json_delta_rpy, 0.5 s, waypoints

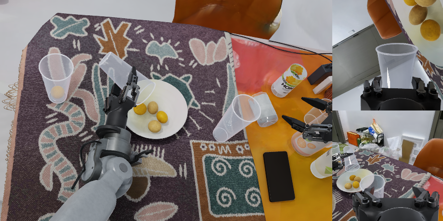R 489 -321 231, 71 50 -50, 57 -82 1, 88. L 644 63 113, 97 -24 -3, 8 45 -89, 64. Camera 153 212 865, 44 -28 -85, -12 -96 25

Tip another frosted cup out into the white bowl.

{"right": {"position": {"x": -0.3, "y": 0.1, "z": -0.3}, "rotation": {"roll": 0.0, "pitch": 0.0, "yaw": 0.1}, "grip": 1.00}, "left": {"position": {"x": -1.1, "y": -4.3, "z": 1.4}, "rotation": {"roll": 1.8, "pitch": -1.1, "yaw": 0.0}, "grip": 0.66}}
